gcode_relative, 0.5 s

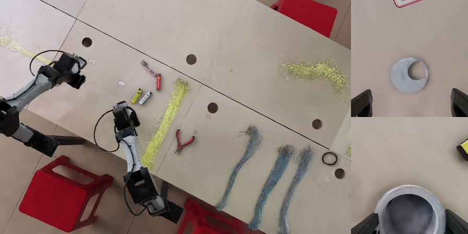R 296 0 23, 26 30 -92, 75 -66 0, 59. L 361 299 57, 23 -2 -97, -11 -99 0, 75. Camera 290 -242 1523, 8 2 -100, 46 -89 2

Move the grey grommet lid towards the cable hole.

T1 G91 G1 X0.3 Y0.3 Z-0.2 A0.0 B0.0 C0.0 S18.5
T2 G91 G1 X0.1 Y0.2 Z0.0 A-0.1 B-0.1 C0.1 S75.5
